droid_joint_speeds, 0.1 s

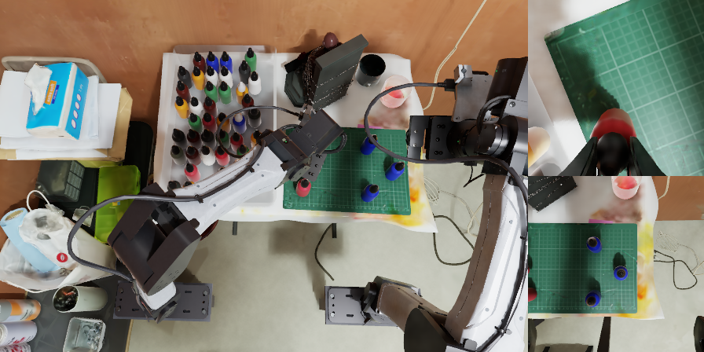R joints -13 77 98 -84 -5 -11, 272 -277 305, 46 -1 -89, -1 -100 0, 98. L joints -47 105 78 -39 -10 -22, 313 -67 95, 39 -18 -90, -40 -92 1, 20. Camera 4 7 897, 31 1 -95, 3 -100 0

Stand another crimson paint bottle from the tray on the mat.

[0.00, 0.00, 0.00, 0.00, 0.00, 0.00, 0.00, 0.00, -0.01, -0.04, 0.03, 0.00, 0.00, 1.00]
